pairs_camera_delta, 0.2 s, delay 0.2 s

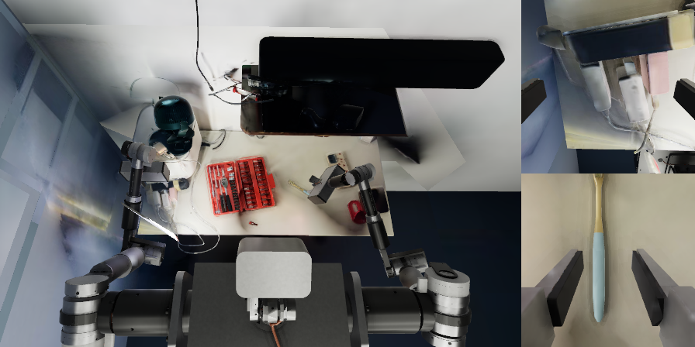R 216 63 1280, -29 16 94, 56 -77 31, 31. L -420 44 1213, -3 42 91, 100 1 3, 82. Camera 1234, 2 -44 -90

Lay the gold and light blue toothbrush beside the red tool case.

R: position x=-10 y=+7 z=+23 rotation rx=+0.1 ry=+0.6 rz=+0.1 grip=-1 | L: position x=-1 y=+2 z=+1 rotation rx=+0.0 ry=+0.0 rz=+0.1
